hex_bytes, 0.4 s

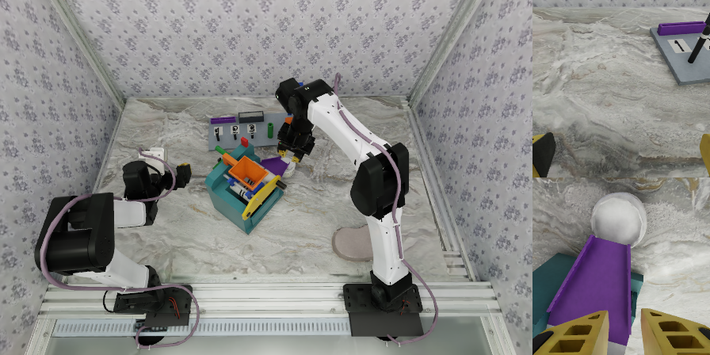R 63 707 485, -17 99 0, 89 15 -43, 19. L -312 774 497, 12 44 89, 99 -7 -10, 93. Camera 855, -1 86 50, 100 1 0

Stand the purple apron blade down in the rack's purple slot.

7FB7FD800800800800CEE800800800800800800000
